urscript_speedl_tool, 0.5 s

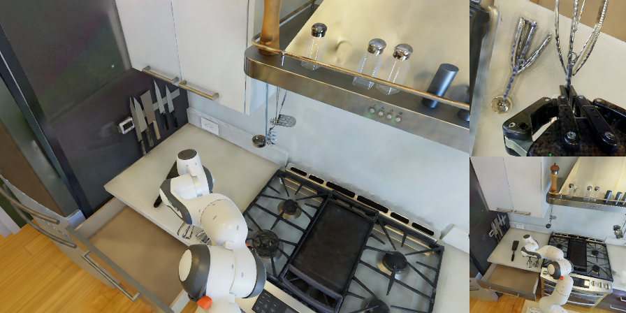R -161 1084 767, 1 100 0, -96 1 27, 9. Camera 1164, 0 70 71, 100 0 0

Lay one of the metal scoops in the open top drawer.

speedl(in_tool([0.000, 0.001, 0.000, 0.00, 0.00, 0.00]), a=5)
rq_move(254)
